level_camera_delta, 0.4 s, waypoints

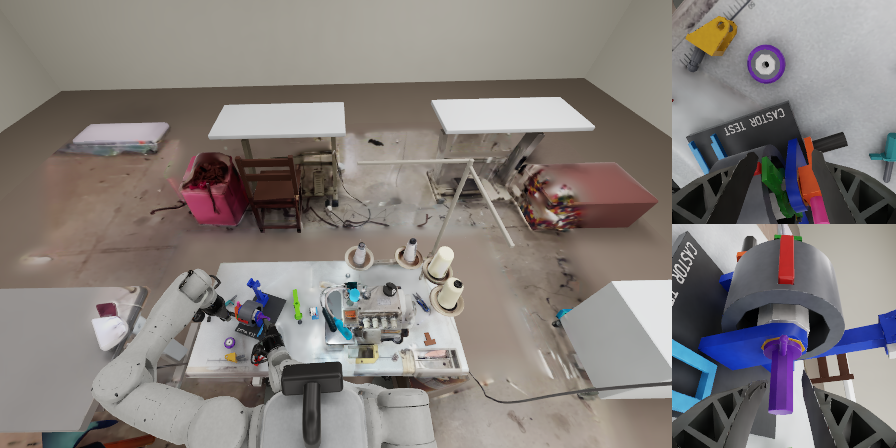R -317 1128 453, -47 29 83, 13 -91 39, 28. L -461 1080 457, 14 99 0, -78 10 61, 42. Camera 1216, -2 75 66, 100 2 0

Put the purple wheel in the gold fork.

R500500499500500500501 L505528461475498533507
